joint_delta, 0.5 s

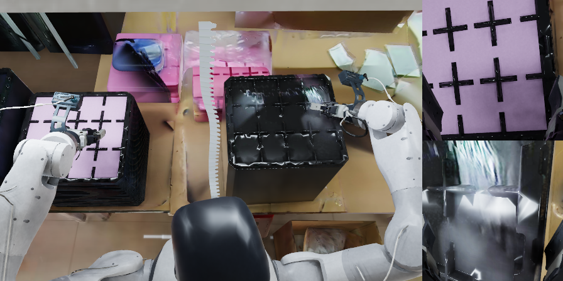R joints 78 -49 -84 -81 71 -4 56, 512 -366 335, 56 37 -74, 5 -91 -42, 114. L joints 67 45 -87 -112 -43 7 -55, 403 378 410, 67 3 -74, -7 -99 -11, 109. Camera -5 -4 1216, 42 1 -91, 0 -100 -1

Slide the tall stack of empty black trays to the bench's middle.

R503503524478504508494494 L500500500500500500500499
